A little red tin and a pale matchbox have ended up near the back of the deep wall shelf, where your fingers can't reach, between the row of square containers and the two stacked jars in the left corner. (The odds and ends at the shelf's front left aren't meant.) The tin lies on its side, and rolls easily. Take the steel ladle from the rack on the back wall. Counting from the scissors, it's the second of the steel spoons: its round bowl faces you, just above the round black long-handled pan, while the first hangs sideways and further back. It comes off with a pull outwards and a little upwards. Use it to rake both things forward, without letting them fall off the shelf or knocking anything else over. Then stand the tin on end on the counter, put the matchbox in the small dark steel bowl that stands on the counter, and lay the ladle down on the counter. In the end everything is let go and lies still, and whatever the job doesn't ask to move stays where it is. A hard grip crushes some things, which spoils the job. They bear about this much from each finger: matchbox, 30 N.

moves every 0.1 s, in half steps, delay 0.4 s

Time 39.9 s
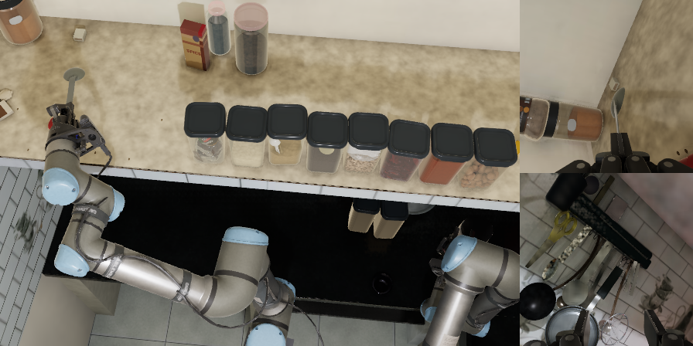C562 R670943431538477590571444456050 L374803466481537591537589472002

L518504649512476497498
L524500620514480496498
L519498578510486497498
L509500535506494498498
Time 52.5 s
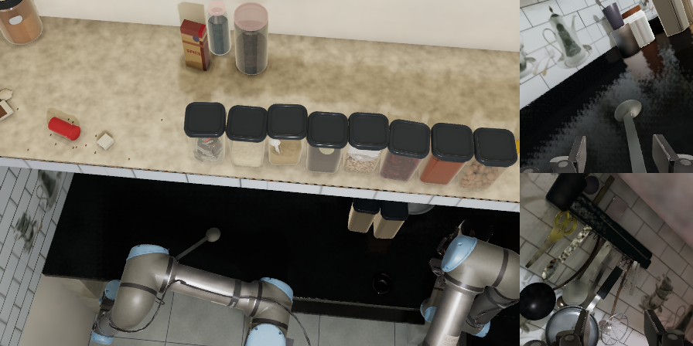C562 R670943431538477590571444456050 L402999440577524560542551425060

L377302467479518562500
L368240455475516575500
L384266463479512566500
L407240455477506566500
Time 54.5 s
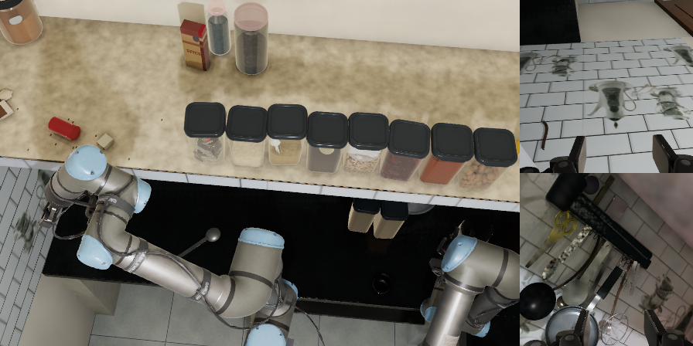C562 R670943431538477590571444456050 L363828395445583497490490401060

L488492578510512506500
L480480752531538514500
L483482733526536514500
L515482805535548513500
L537482757530540511500
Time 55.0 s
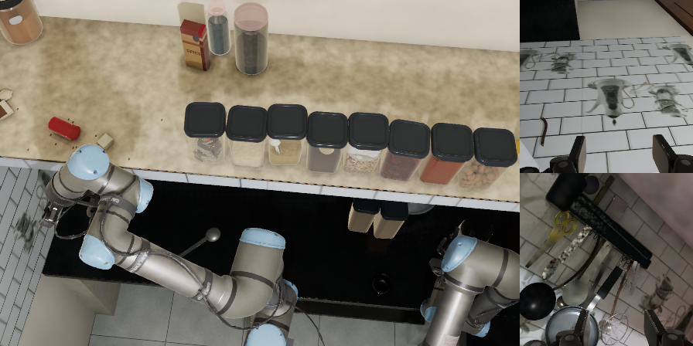C562 R670943431538477590571444456050 L362828397444583499488492401060

L536488714525532508500
L513498555507508502500
hold
hold
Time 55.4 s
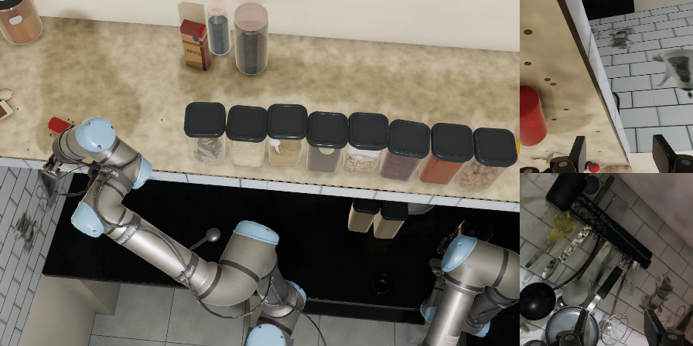C562 R670943431538477590571444456050 L363824452442574535460511409060

hold
hold
L495514504
L481550514
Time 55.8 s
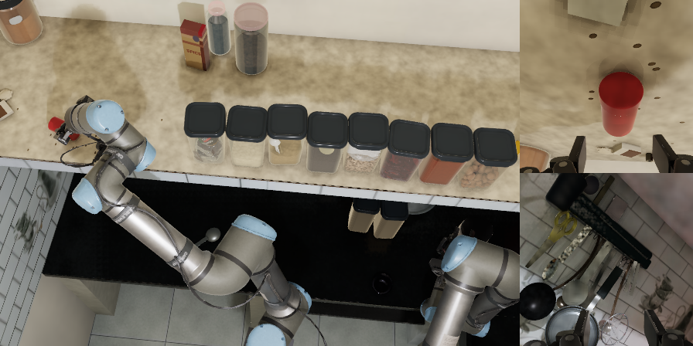C562 R670943431538477590571444456050 L365823459442572539456513411060

L472586520
L478582518
L492544508
L499510502
hold
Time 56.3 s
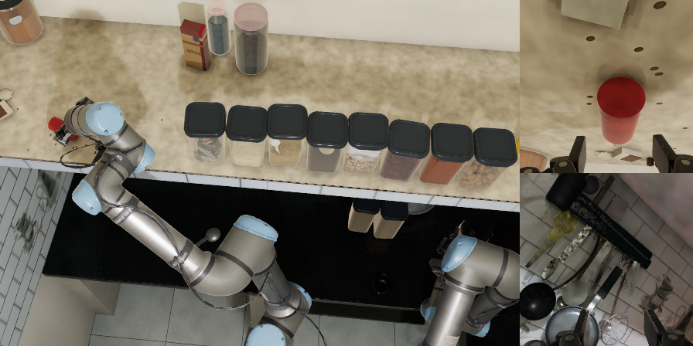C562 R670943431538477590571444456050 L361833461442572539456513411060

hold
hold
hold
L500502500499500498460
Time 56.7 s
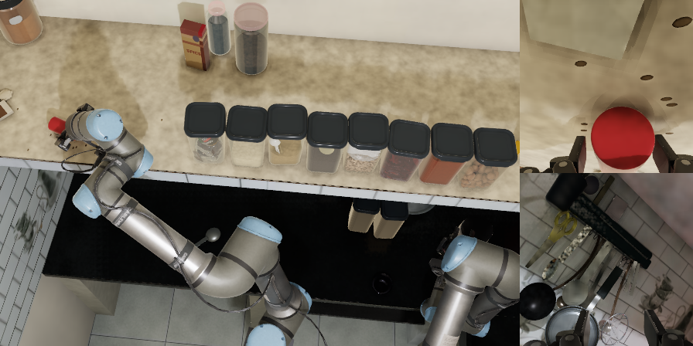C562 R670943431538477590571444456050 L361836462442572539456513411060

L500502500499500498460
L500502500500500500460
L498502501500500500460
L500502500500500500460
L500502500499500498460
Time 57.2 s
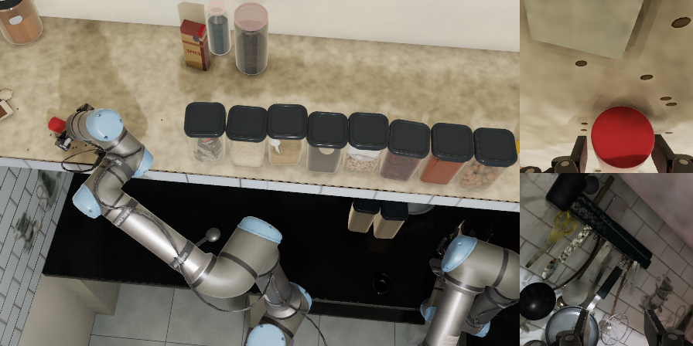C562 R670943431538477590571444456050 L361836462443572539456513411043

hold
hold
hold
L498486501
